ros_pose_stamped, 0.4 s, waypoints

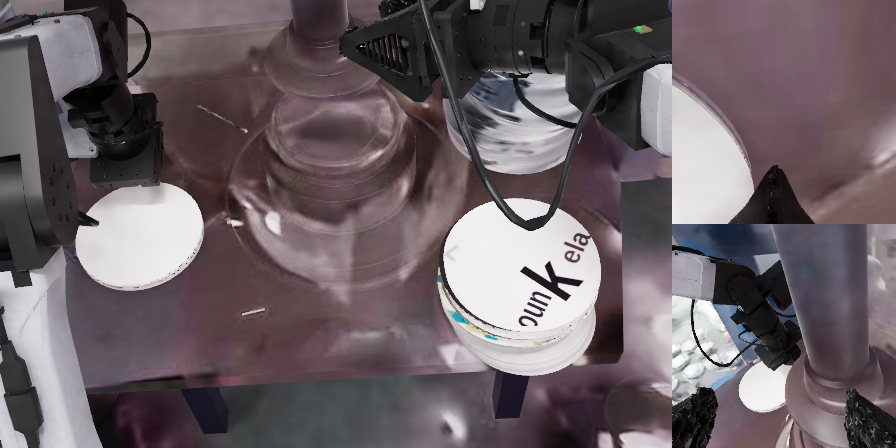R 384 37 281, 35 90 -25, 87 -41 -27, 66. L 460 308 13, 22 3 -97, 97 10 23, 0. Camera -118 1 705, 59 10 -80, 6 -99 -8
right_pose: {position: {x: 0.3841, y: 0.0368, z: 0.2811}, orientation: {x: -0.707, y: -0.351, z: -0.452, w: 0.414}}
right_gripper: {position: 0.0656}
left_pose: {position: {x: 0.4595, y: 0.3079, z: 0.0134}, orientation: {x: 0.664, y: 0.739, z: 0.085, w: 0.075}}
left_gripper: {position: 0.0000}

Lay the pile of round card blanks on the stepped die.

right_pose: {position: {x: 0.3034, y: 0.0455, z: 0.2671}, orientation: {x: -0.767, y: -0.150, z: -0.399, w: 0.480}}
right_gripper: {position: 0.0510}
left_pose: {position: {x: 0.4229, y: 0.3033, z: 0.0085}, orientation: {x: 0.665, y: 0.740, z: 0.081, w: 0.069}}
